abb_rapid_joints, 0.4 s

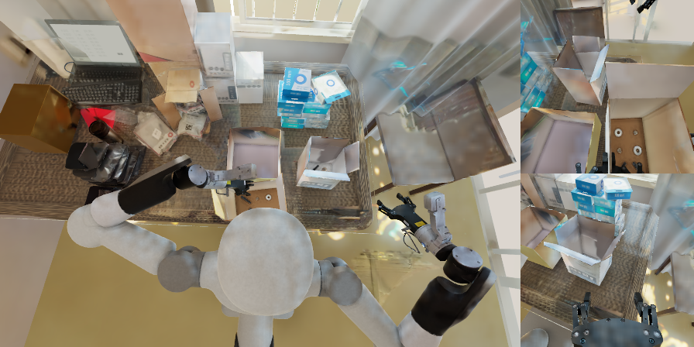R joints -69 43 108 -123 54 59 65, 256 -434 352, 76 30 -58, 37 -93 1, 69. L joints -112 67 83 -130 -85 59 -31, 291 58 326, 18 -64 -75, -98 -16 -10, 3. Camera 80 10 1119, 30 2 -95, 7 -100 0
T_ROB_R: MoveAbsJ [-68.5,43.1,108.2,-123.3,54.3,58.5,65.1], vmax, fine, tool0;
T_ROB_R: g_MoveTo 69.4;
T_ROB_L: MoveAbsJ [-112.2,66.7,82.8,-130.0,-84.7,59.4,-31.3], vmax, fine, tool0;
T_ROB_L: g_MoveTo 2.8;

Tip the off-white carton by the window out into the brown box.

T_ROB_L: MoveAbsJ [-116.0,73.1,77.8,-130.1,-77.2,44.4,-34.5], vmax, fine, tool0;
T_ROB_L: g_MoveTo 0.0;
